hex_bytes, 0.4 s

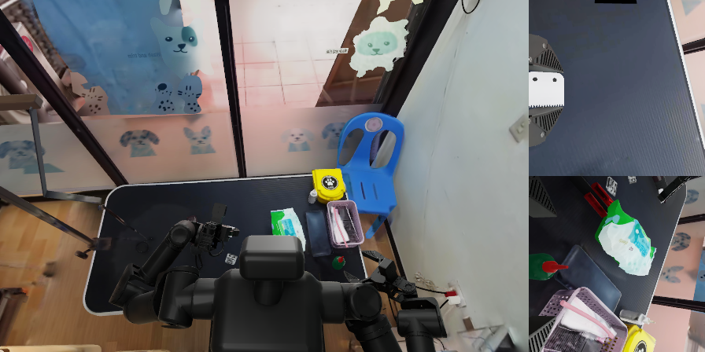R 337 1174 350, -56 58 59, 72 0 69, 108. L -154 1221 502, 14 89 43, 96 -1 -28, 43. Camera 1310, 0 84 54, 100 0 0

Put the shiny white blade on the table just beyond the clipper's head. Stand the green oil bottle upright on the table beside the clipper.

7D380D7E27ED80780C000800800800800800800FFF
